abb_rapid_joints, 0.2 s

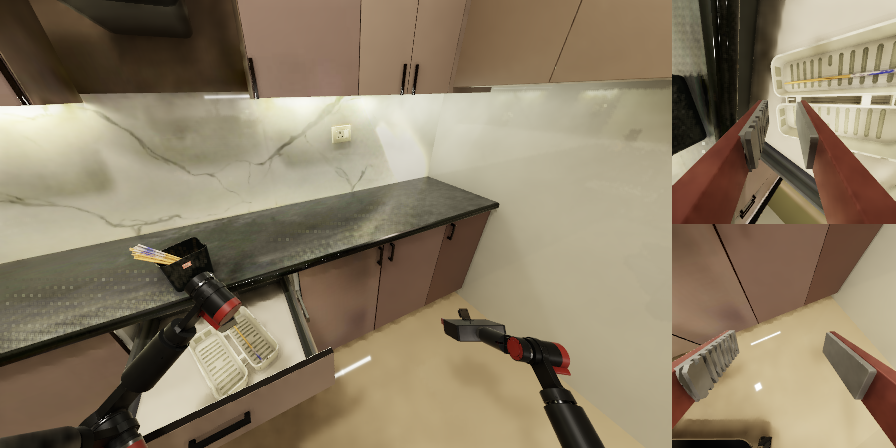R joints 112 -77 -86 -76 17 53 -9, 605 -403 -131, 73 0 -69, 0 -100 1, 70. L joints -114 -85 131 -112 13 116 17, 539 368 12, 45 29 -85, -63 -58 -52, 21. Torso joints 497. Base. Camera 100 1 579, 86 3 -51, 2 -100 -2
T_ROB_R: MoveAbsJ [112.2,-76.9,-85.9,-76.3,16.8,53.4,-8.8], vmax, fine, tool0;
T_ROB_R: g_MoveTo 70.0;
T_ROB_L: MoveAbsJ [-113.6,-85.2,130.9,-112.3,12.9,116.5,16.8], vmax, fine, tool0;
T_ROB_L: g_MoveTo 21.4;
Set_torso [497.0];
Set_base [0.0,0.0,0.0];

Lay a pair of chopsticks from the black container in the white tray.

T_ROB_L: MoveAbsJ [-111.7,-86.5,131.0,-113.5,22.6,115.4,6.7], vmax, fine, tool0;
T_ROB_L: g_MoveTo 22.0;
